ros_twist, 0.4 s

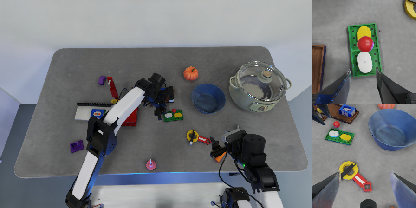R 237 -258 179, 72 26 -64, 34 -94 1, 64. L 413 -53 71, 0 -43 -90, -100 0 0, 34. Camera -2 3 914, 47 -1 -88, -3 -100 0

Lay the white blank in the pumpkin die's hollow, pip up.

right_twist: {linear: {x: 0.000, y: 0.000, z: 0.000}, angular: {x: 0.00, y: 0.00, z: 0.00}}
right_gripper: {position: 0.065}
left_twist: {linear: {x: -0.001, y: -0.001, z: 0.001}, angular: {x: 0.00, y: 0.00, z: 0.00}}
left_gripper: {position: 0.033}
